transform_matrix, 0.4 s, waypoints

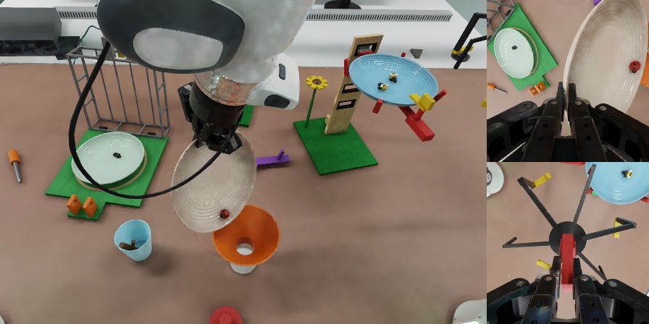R 397 -559 582, 0 0 -100, 94 34 0, 11. L 243 59 342, 29 28 -92, -66 -64 -40, 3. Camera -134 6 728, 65 -4 -76, -2 -100 3
right matrix: -0.343 0.940 -0.003 0.397 0.940 0.342 -0.003 -0.559 -0.002 -0.004 -1.000 0.582; gripper: 0.011
left matrix: 0.693 -0.658 0.293 0.243 -0.721 -0.636 0.275 0.059 0.005 -0.402 -0.915 0.342; gripper: 0.003

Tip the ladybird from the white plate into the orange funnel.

right matrix: -0.343 0.939 -0.003 0.397 0.939 0.343 -0.003 -0.559 -0.002 -0.003 -1.000 0.582; gripper: 0.000
left matrix: 0.684 -0.642 0.347 0.224 -0.729 -0.582 0.361 0.027 -0.030 -0.500 -0.866 0.342; gripper: 0.000
